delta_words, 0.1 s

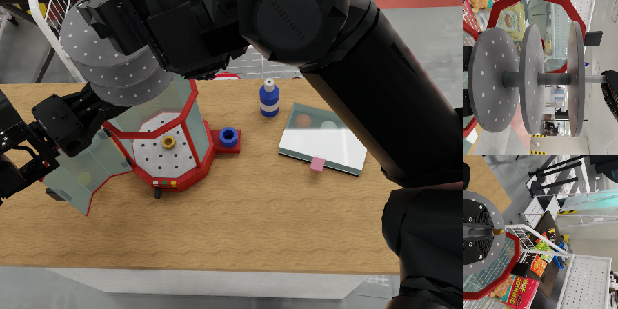R -204 388 410, -57 50 65, 75 0 66, 10. L -205 555 413, 75 4 66, 66 0 -75, 12. Camera 851, -8 90 43, 100 9 0

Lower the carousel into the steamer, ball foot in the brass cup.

R right 0 tipaway 0 close 10 L right 0 tipaway 0 close 12
